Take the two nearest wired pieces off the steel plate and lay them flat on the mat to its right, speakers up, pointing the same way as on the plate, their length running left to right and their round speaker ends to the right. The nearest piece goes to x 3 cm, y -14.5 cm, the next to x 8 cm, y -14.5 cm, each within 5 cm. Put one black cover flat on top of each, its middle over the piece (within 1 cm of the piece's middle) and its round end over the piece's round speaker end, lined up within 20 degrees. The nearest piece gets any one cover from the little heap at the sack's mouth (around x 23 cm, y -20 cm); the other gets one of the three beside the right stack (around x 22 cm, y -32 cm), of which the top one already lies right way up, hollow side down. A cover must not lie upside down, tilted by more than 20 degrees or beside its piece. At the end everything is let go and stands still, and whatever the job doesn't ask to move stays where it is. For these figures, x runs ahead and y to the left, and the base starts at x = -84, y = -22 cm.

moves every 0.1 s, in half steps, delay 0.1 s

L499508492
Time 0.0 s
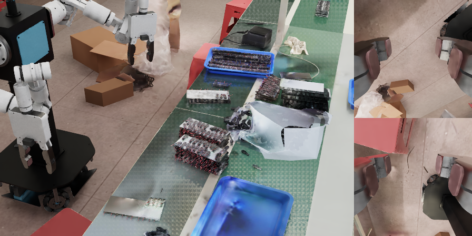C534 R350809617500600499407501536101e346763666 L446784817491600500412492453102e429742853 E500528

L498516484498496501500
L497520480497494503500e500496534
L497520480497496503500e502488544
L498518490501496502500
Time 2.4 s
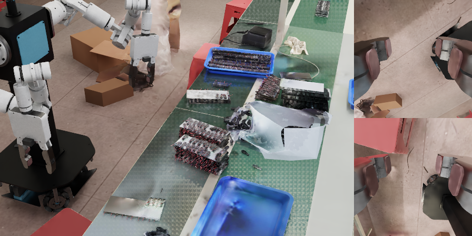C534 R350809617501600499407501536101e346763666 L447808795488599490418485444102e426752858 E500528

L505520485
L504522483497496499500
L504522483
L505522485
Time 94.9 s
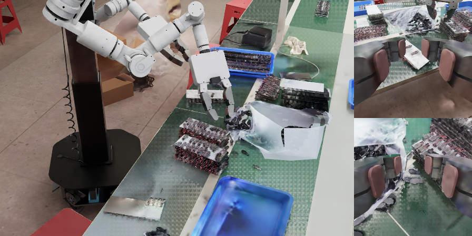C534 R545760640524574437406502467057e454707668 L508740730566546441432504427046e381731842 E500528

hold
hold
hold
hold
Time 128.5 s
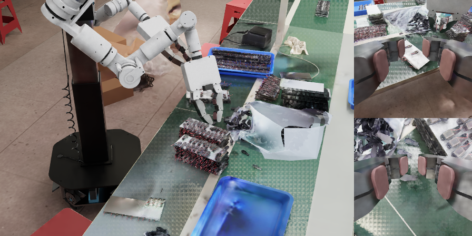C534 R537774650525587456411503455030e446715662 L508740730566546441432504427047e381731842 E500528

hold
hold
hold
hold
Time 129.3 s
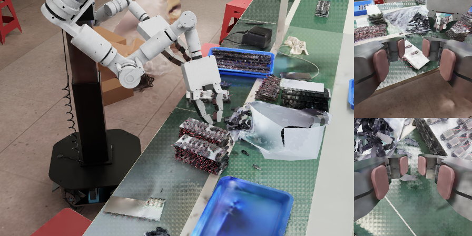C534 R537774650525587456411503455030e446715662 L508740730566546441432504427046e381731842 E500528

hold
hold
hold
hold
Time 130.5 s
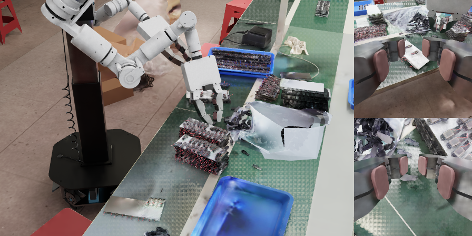C534 R537774650524587456411503455031e446715662 L508740730566546441432504427046e381731842 E500528

hold
hold
hold
hold
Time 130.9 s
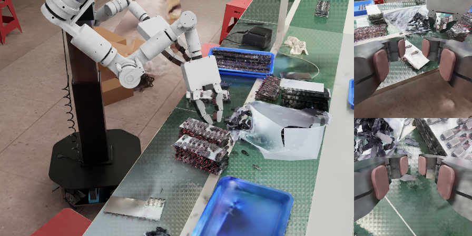C534 R537774650524587456411503455030e446715662 L508740730566546441432504427045e381731842 E500528

hold
hold
hold
hold
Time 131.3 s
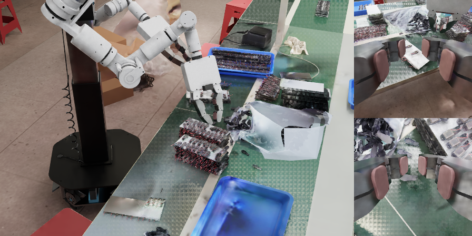C534 R537774650524587456411503455031e446715662 L508740730566546441432504427045e381731842 E500528

hold
hold
hold
hold
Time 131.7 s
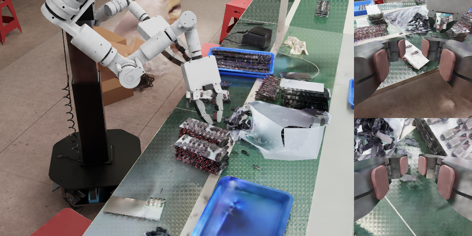C534 R537774650524587456411503455031e446715662 L508740730566546441432504427045e381731842 E500528

hold
hold
hold
hold
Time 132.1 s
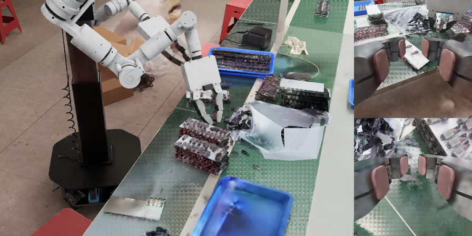C534 R537774650524587456411503455030e446715662 L508740730566546441432504427045e381731842 E500528

hold
hold
hold
hold
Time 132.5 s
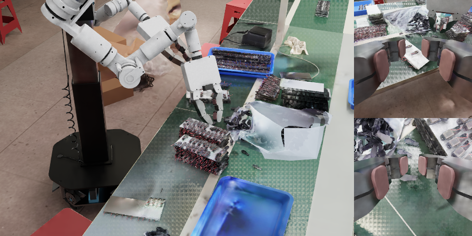C534 R537774650524587456411503455030e446715662 L508740730566546441432504427045e381731842 E500528

hold
hold
hold
hold
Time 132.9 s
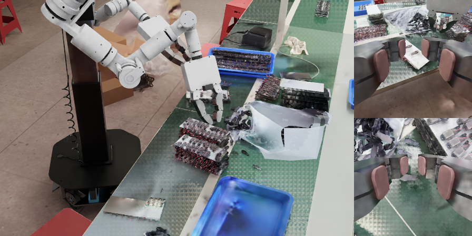C534 R537774650524587456411503455029e446715662 L508740730566546441432504427044e381731842 E500528

hold
hold
hold
hold
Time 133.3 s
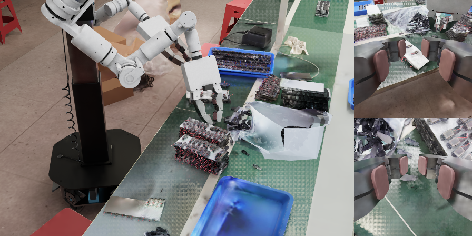C534 R537774650524587456411503455031e446715662 L508740730566546441432504427046e381731842 E500528

hold
hold
hold
hold
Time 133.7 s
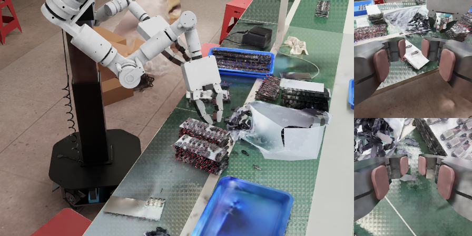C534 R537774650524587456411503455030e446715662 L508740730566546441432504427046e381731842 E500528

hold
hold
hold
hold
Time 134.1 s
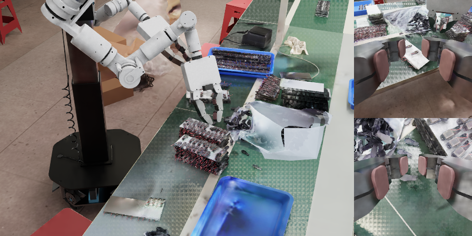C534 R537774650524587456411503455031e446715662 L508740730566546441432504427046e381731842 E500528

hold
hold
hold
hold
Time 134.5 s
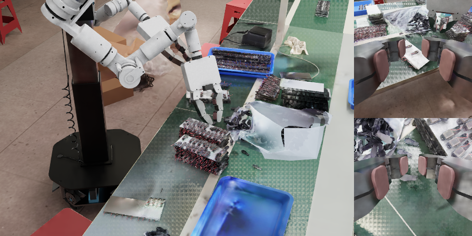C534 R537774650524587456411503455030e446715662 L508740730566546441432504427046e381731842 E500528

hold
hold
hold
hold
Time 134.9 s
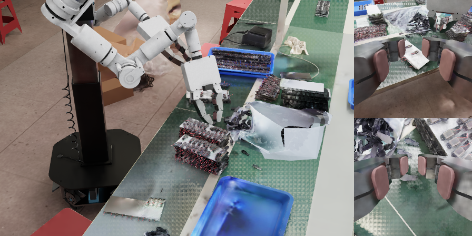C534 R537774650524587456411503455030e446715662 L508740730566546441432504427047e381731842 E500528

hold
hold
hold
hold
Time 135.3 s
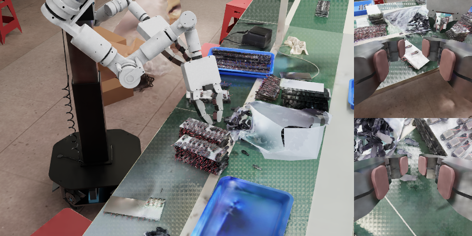C534 R537774650524587456411503455030e446715662 L508740730566546441432504427047e381731842 E500528

hold
hold
hold
hold
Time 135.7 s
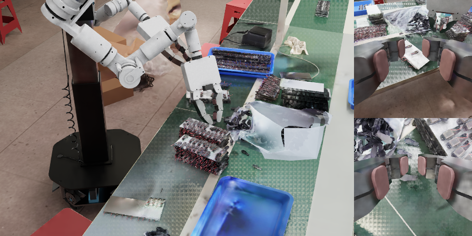C534 R537774650524587456411503455030e446715662 L508740730566546441432504427047e381731842 E500528

hold
hold
hold
hold
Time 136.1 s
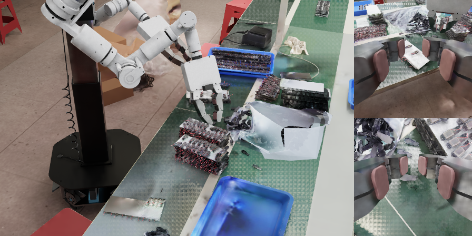C534 R537774650524587456411503455031e446715662 L508740730566546441432504427048e381731842 E500528

hold
hold
hold
hold
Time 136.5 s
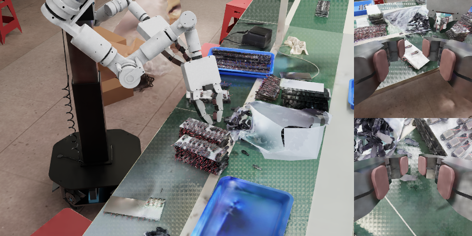C534 R537774650524587456411503455030e446715662 L508740730566546441432504427048e381731842 E500528

hold
R506510503500496500482
R513520508502492502482
R511524507502492502500
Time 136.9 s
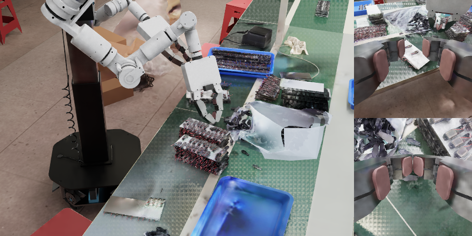C534 R538775651525587457412503453013e445715662 L508740730566546441432504427048e381731842 E500528

R509518507502494500500
R503516508
R501518508
R499514506
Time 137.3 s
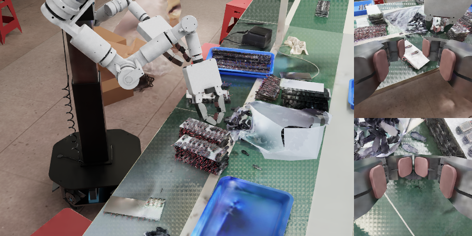C534 R539779652526587459413503450011e444716661 L508740730566546441432504427047e381731842 E500528

R498508502
R493502509
R488500517500500500506
R487500523
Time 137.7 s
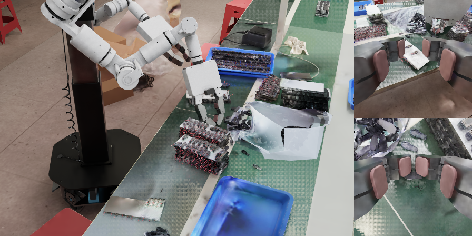C534 R539780652526587458413503451012e443716661 L507740730566546441432504427047e381731842 E500528

R485500526
R490500519
R490500519
R487500523
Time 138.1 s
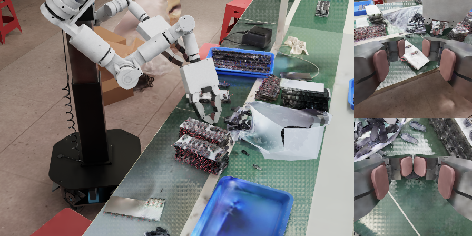C534 R536780656527587458413503451012e442717664 L508740730566546441432504427047e381731842 E500528

R490500519
R490500519
R485500522
R488502519
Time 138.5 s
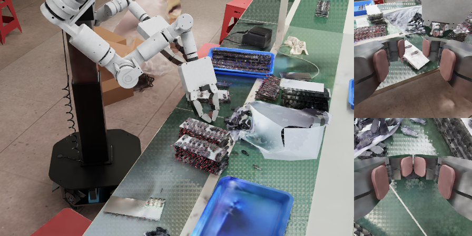C534 R534780660527587458413503451012e441717666 L508740730566546441432504427047e381731842 E500528

R490502519
R487500523
R490500519
R497500510500488500500
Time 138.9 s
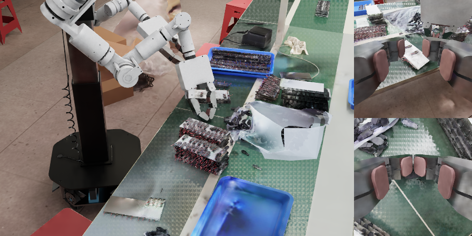C534 R532780664527587458413503450012e440718667 L508740730566546441432504427046e381731842 E500528

R501500504500474500500
R500502504500470500500
R499502504498472500500
R497502506498472500500
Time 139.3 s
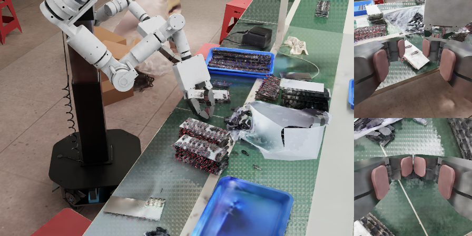C534 R532780667534587464424503435012e435721663 L508740730566546441432504427046e381731842 E500528

R497502508500470502500
R495502505500470502500
R498500504500472500500
R496502503500472500500
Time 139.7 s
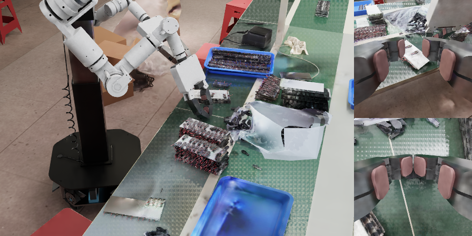C534 R532780669541587472440502420012e431724655 L508740730566546441432504427046e381731842 E500528

R496500503500472500500
R496500503500470500500
R496502503500470500500
R494502503498472500500
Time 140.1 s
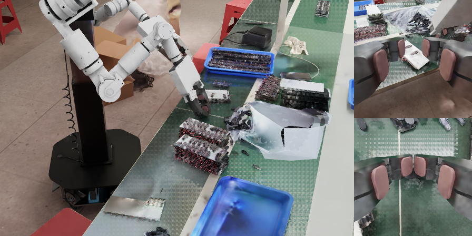C534 R531780671546587482460502408012e426725645 L508740730566546441432504427046e381731842 E500528

R494500503498472500500
R494500503500472500500
R494502501500472500500
R494502501500470500500
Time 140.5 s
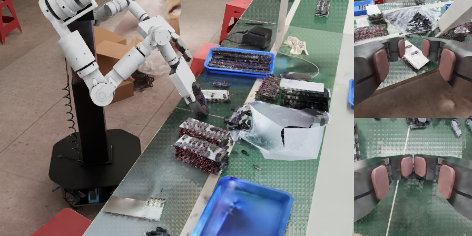C534 R530780673549587492481502402012e421725635 L508740730566546441432504427045e381731842 E500528

R494500501500470500500
R492500499500472500500
R492502499500472500500
R492502497500472500500
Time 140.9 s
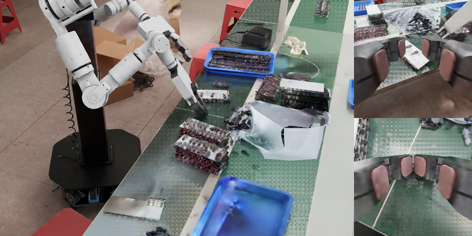C534 R529780674550586504504502400012e418724625 L508740730566546441432504427045e381731842 E500528

R492504497500472500500
R493502495498472500500e489478444
R492502497498472500500e493478447
R493500495500472500500
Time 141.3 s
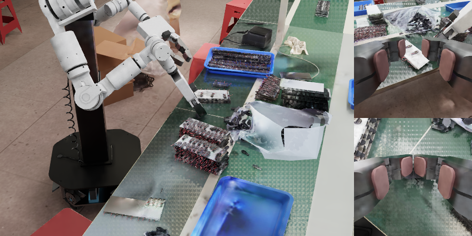C534 R528780675549586514526501403012e415720614 L508740730566546441432504427045e381731842 E500528

R493500495500472500500
R493502495500472500500
R492502497500472500500
R497498496500472500500
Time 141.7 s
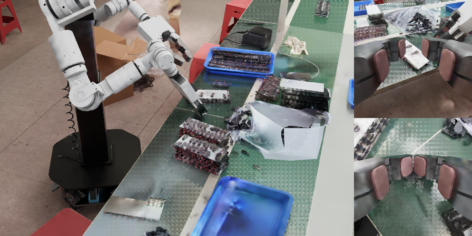C534 R526780676545586524545501411012e414717607 L508740730566546441432504427045e381731842 E500528

R499494496500472500500
R497496496500472500500
R492500497500472500500
R490502497500472500500
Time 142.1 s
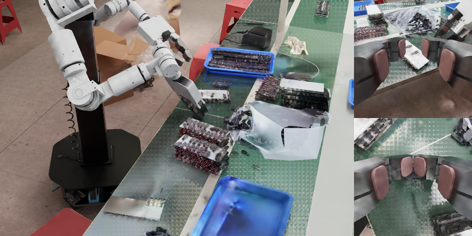C534 R524780676538586534566501425012e415713601 L508740730566546441432504427045e381731842 E500528

R490504497500472500500
R492502497500472502500
R493500495498472502500
R493500495500472500500
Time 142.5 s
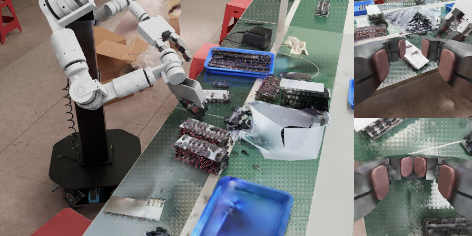C534 R522780676529586542581501441012e419710599 L508740730566546441432504427046e381731842 E500528

R495500495500470500500
R493500495500472500500
R493500495500472500500
R494498499500472502500
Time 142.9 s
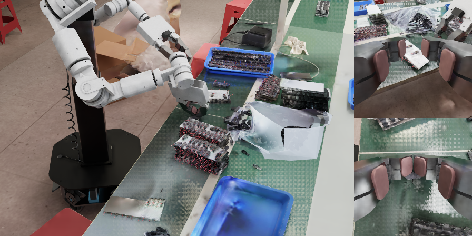C534 R521780676520586547592500461012e425708599 L508740730567546441432504426046e381731842 E500528

R494498501500472502500
R496498499500470500500
R496500498500470500500
R495500495500472500500
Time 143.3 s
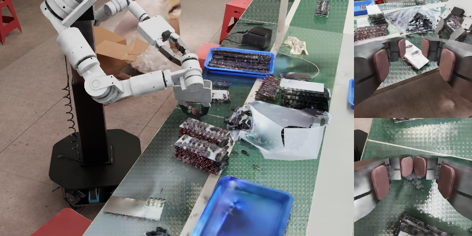C534 R519780675509587549599500483012e433705601 L508740730567546441432504426046e381731842 E500528

R495498495500472500500
R500490502500484502500
R503480508
R504474503500500500519
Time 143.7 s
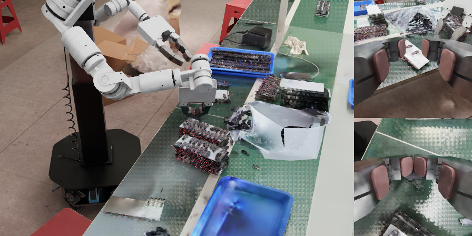C534 R518779674500587550600501498012e440703604 L508740730567546441432504426046e381731842 E500528

R503472496500500498519
R503472492500500498507
R503480492
R502492496
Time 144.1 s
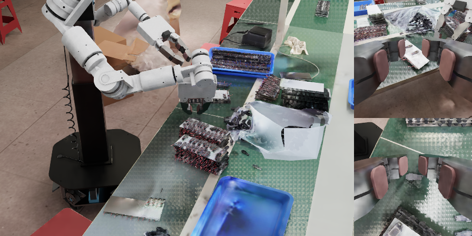C534 R517774674500587550600501499030e441702603 L508740730567546441432504426047e381731842 E500528

hold
hold
hold
hold
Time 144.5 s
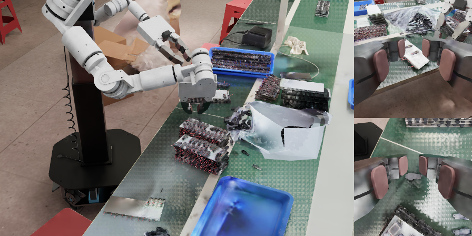C534 R518774674500587550600501499031e442701603 L508740730567546441432504426047e381731842 E500528

hold
hold
hold
hold
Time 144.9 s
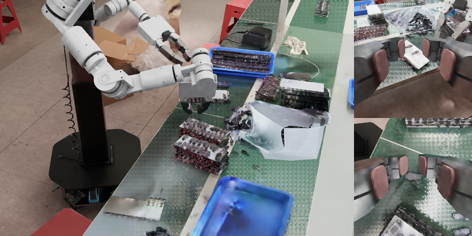C534 R518774674500587550600501499031e442701603 L508740730567546441432504426047e381731842 E500528

hold
hold
hold
hold
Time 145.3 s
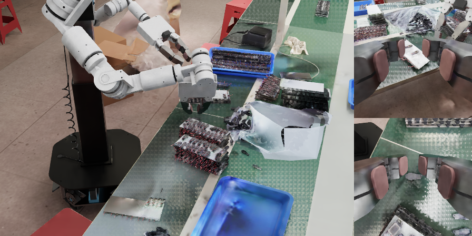C534 R518774674500587550600501499031e442701603 L508740730567546441432504426048e381731842 E500528

hold
hold
hold
hold
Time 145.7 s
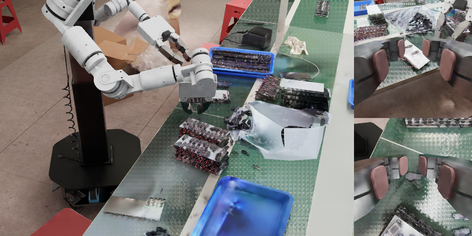C534 R518774674500587550600501499031e442701603 L508740730567546441432504426048e381731842 E500528

hold
hold
hold
hold
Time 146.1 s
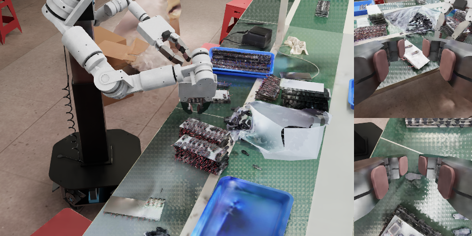C534 R518774674500587550600501499031e442701603 L508740730567546441432504426048e381731842 E500528

hold
hold
hold
hold
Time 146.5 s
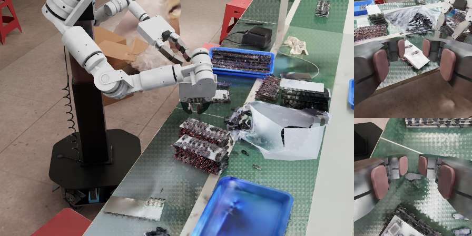C534 R518774674500587550600501499031e442701603 L508740730567546441432504426048e381731842 E500528

hold
hold
hold
hold
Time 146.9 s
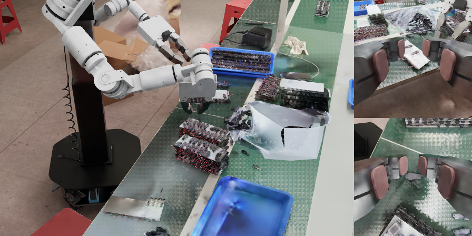C534 R518774674500587550600501499031e442701603 L508740730567546441432504426047e381731842 E500528

hold
hold
hold
hold
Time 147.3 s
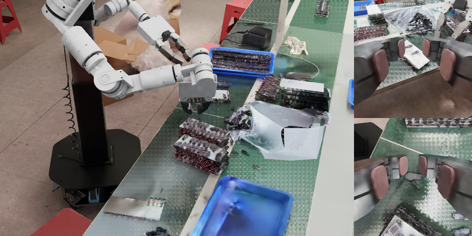C534 R518774674500587550600501499031e442701603 L508740730567546441432504426048e381731842 E500528

hold
hold
hold
hold
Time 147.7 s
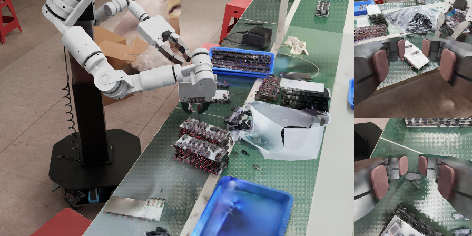C534 R518774674500587550600501499031e442701603 L508740730567546441432504426047e381731842 E500528

hold
hold
hold
hold
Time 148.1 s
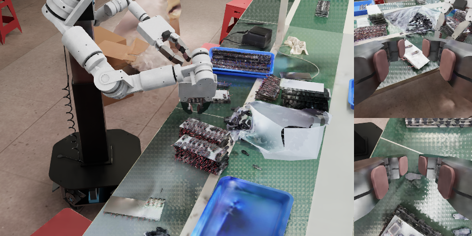C534 R518774674500587550600501499031e442701603 L508740730567546441432504426046e381731842 E500528

hold
hold
hold
hold
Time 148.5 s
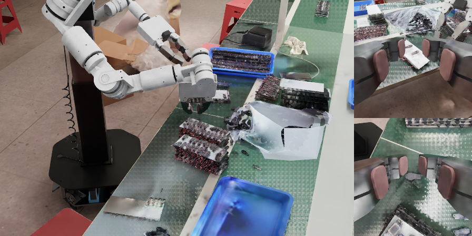C534 R518774674500587550600501499031e442701603 L508740730567546441432504426046e381731842 E500528

hold
hold
hold
hold
